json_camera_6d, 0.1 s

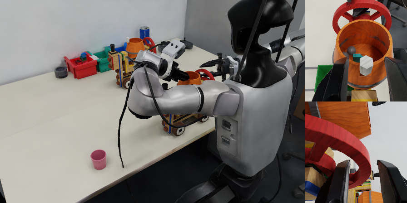R 180 -111 910, -97 20 -13, -13 -91 -39, 26. L 99 -86 832, 70 14 71, 58 46 -67, 33. Camera 625, 0 -82 -57
{"right": {"position": [0.180, -0.111, 0.910], "rotation": [0.193, 0.363, -0.912, -0.135, -0.911, -0.391], "gripper": 0.026}, "left": {"position": [0.099, -0.086, 0.832], "rotation": [0.418, -0.875, -0.243, 0.584, 0.464, -0.666], "gripper": 0.033}}

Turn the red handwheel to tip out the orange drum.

{"right": {"position": [0.176, -0.112, 0.909], "rotation": [0.191, 0.373, -0.908, -0.128, -0.908, -0.400], "gripper": 0.026}, "left": {"position": [0.101, -0.085, 0.836], "rotation": [0.414, -0.878, -0.242, 0.587, 0.460, -0.666], "gripper": 0.034}}
